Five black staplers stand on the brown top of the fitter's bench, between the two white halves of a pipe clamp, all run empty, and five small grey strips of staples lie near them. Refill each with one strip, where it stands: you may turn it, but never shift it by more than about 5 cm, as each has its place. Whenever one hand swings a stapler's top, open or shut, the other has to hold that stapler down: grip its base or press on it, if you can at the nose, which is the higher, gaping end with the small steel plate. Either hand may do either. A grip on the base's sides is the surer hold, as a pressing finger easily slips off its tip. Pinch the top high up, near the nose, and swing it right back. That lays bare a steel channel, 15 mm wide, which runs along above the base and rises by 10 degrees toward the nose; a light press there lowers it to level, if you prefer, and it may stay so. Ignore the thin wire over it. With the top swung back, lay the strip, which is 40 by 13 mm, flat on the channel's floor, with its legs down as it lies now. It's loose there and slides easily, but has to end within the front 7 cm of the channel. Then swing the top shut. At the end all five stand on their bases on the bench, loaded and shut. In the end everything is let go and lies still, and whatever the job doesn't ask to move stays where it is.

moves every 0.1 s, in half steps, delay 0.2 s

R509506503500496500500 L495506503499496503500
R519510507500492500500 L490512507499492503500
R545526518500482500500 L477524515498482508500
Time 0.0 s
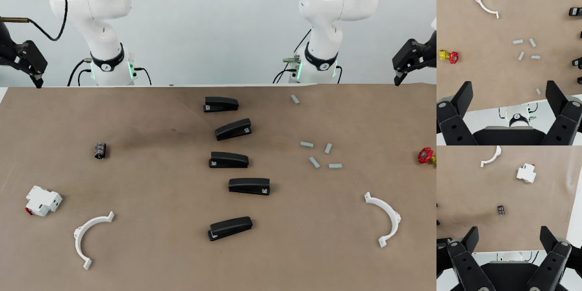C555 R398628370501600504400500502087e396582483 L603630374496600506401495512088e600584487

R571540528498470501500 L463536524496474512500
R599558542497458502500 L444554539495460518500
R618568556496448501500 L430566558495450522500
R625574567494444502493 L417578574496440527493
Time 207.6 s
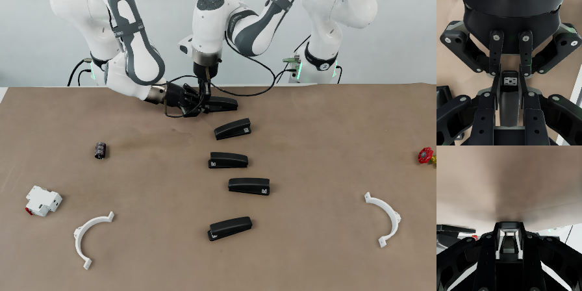C555 R492721441584554509489500599029e409583483 L487711440492600497487502599026e580585493

L509520499
L509518499
L509514499
L511512498
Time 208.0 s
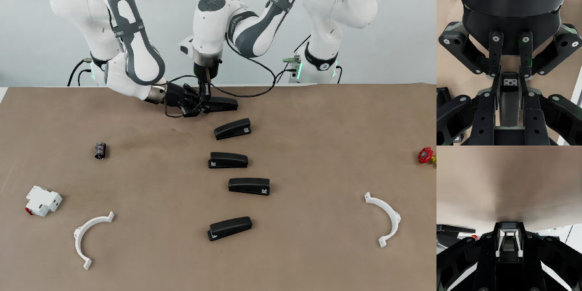C555 R492721441584554509489500599029e409583483 L487712440491600498487501599026e580585493

L511512498
L511512498
R500498500501500497529 L506504498502500499533
R500498500501500497529 L502496499502500499533
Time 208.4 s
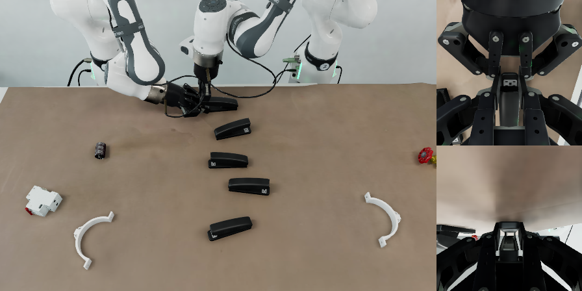C555 R492721441584554509489500599029e409583483 L487712440490599498487501599026e580585493

R489494498501500497529 L504488499502500499533
R478490495499500498521 L506480498502500499522
R452478493498500501508 L514456500502500499511
R428466492 L524434501
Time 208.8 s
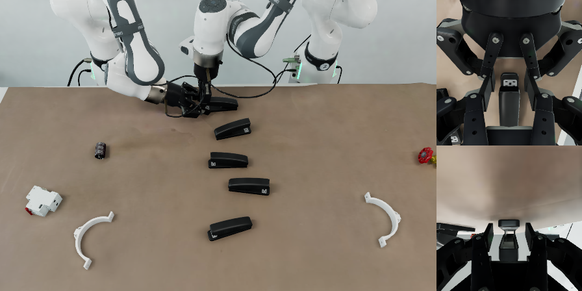C555 R493720441585552509489499599054e409583483 L487712441490599498487500599053e580585493

R419442493 L550406503
R422418498497502507500 L575384506
R427392502497502514500 L599380509498500494506
R430374505495502522500 L618386516498500494506
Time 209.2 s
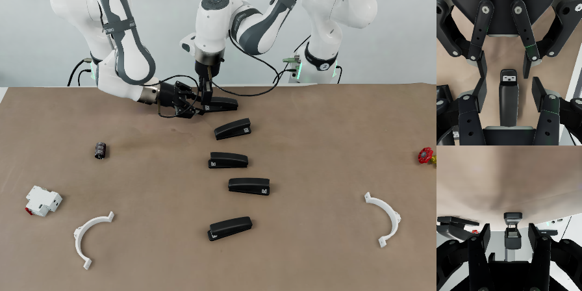C555 R486715438586550511488499599058e407582492 L489706440489599500487498599058e584584498

R425374506492502532507 L624402522498500494508
R422382505489504538507 L619416525498500494500
R424402509487506539509 L606430524
R432420509488506537500 L592440524
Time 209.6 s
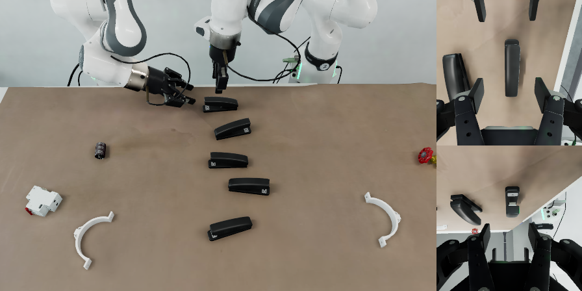C555 R478698437580559513486497599065e406583516 L503692441492600500487499599067e593582510

R441440508490506528500 L575450523
R450454504493506522500 L562458522
R460468500495504515500 L551464519
R466476499496504512500 L543468518
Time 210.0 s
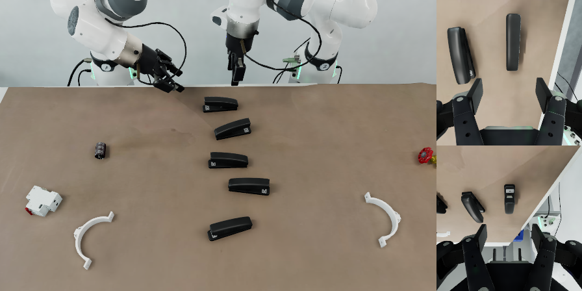C555 R471687438569572509487499599067e405589537 L513686442492600499487500599067e601582519

R475482498497504507500 L533472517
R481484496496504505500 L525476517
R485486495 L522480515
R488486496 L520482516
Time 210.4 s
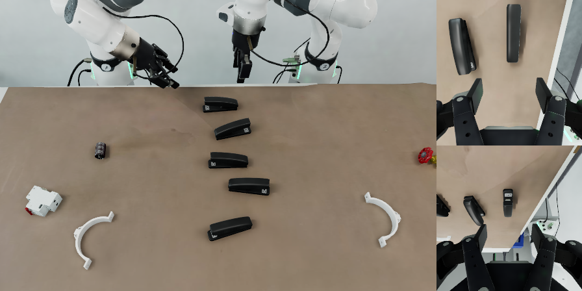C555 R468686438565575509487499599067e405591541 L515685442493600499487500599067e603583522

R490486495 L520482516
R490486495 L516482513
R490486495 L513484508
R493488497 L508492505
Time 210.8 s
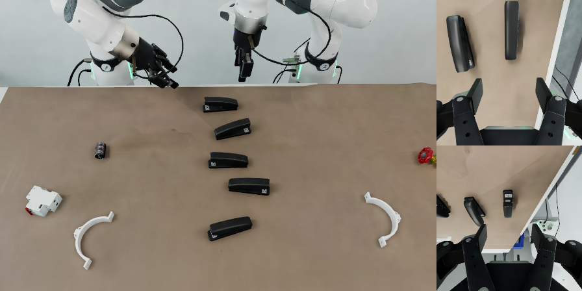C555 R468686438565576509488499599067e405591542 L517684443493600500487499599067e604583523

R496494501
hold
R501506504 L496506498
R501508504 L496504498
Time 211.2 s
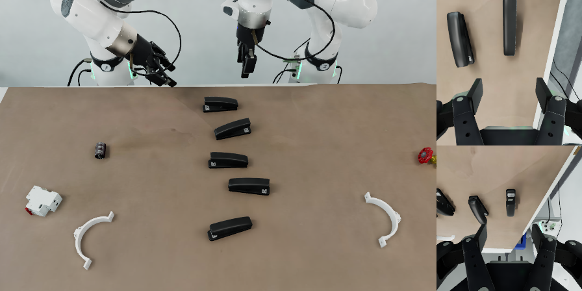C555 R467683437565576506489501599067e404592544 L518682444493600499487500599067e606584526

R501506504 L493502497
R502504503 L493502497
L493502497
L493502497
